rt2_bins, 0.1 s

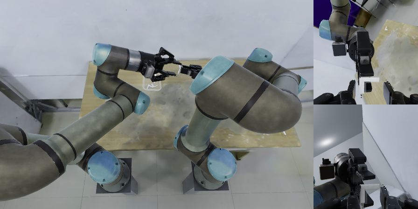R 356 -94 365, 13 97 22, 87 0 -50, 31. L 354 -60 374, 16 -87 -46, -46 34 -82, 46. Camera -153 26 994, 48 -1 -88, -2 -100 0

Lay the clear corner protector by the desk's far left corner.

0 128 128 128 128 128 128 254 128 127 128 128 128 128 121
